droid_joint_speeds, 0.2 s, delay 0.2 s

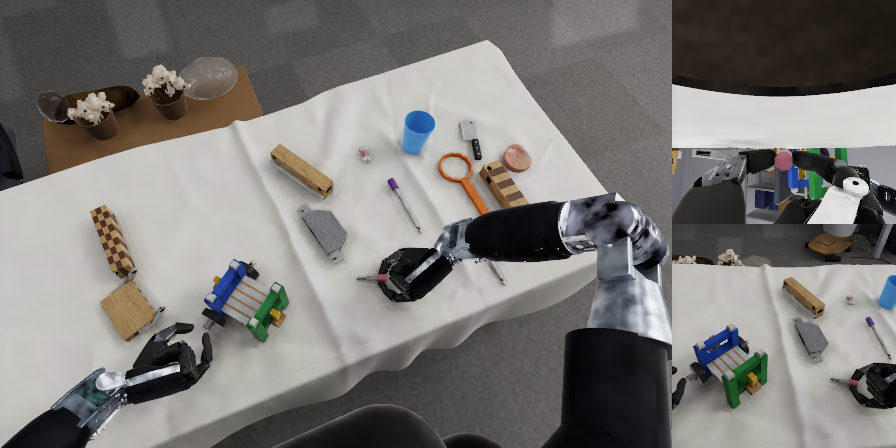R joints -79 -58 117 -84 99 29 -51, 337 -195 7, 38 77 -50, -90 45 0, 13, tips 27 24 142, 16 59 139, 2 26 75, -14 30 76, -32 34 79. L joints -52 65 -75 -94 -116 18 41, 358 134 50, 61 -72 -34, -77 -64 -3, 21, tips -15 26 140, -5 71 136, 6 33 70, 22 35 69, 39 39 69. Camera 125 -7 764, 41 -18 -89, -39 -92 1

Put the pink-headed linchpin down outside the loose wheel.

[-0.16, -0.21, -0.01, -0.25, -0.01, -0.11, -0.01, 1.00, 0.000, 0.000, 0.000, 0.000, 0.000, 0.000, 0.000, 0.000, 0.000, 0.000, 0.000, 0.000, 0.000, 0.000, 0.000, 0.00, 0.00, 0.00, 0.00, 0.00, 0.00, 0.00, 0.75, 0.000, 0.000, 0.000, 0.000, 0.000, 0.000, 0.000, 0.000, 0.000, 0.000, 0.000, 0.000, 0.000, 0.000, 0.000]
